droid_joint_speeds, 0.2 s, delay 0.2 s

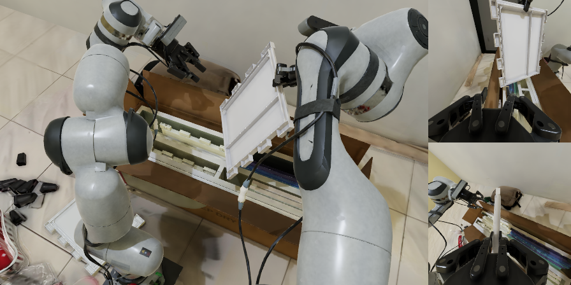R joints 8 -20 0 -100 34 100 -19, 476 -13 735, 25 58 -77, 51 -76 -41, 17. L joints 3 10 27 -90 -54 74 113, 558 268 586, 6 -82 -57, -100 -7 0, 50. Camera -109 -115 1282, 52 25 -82, 44 -90 0

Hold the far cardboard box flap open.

[0.05, 0.31, -0.08, 0.38, -0.03, -0.27, -0.58, 1.00, 0.08, 0.44, -0.03, 0.49, 0.00, -0.05, -0.25, 0.44]
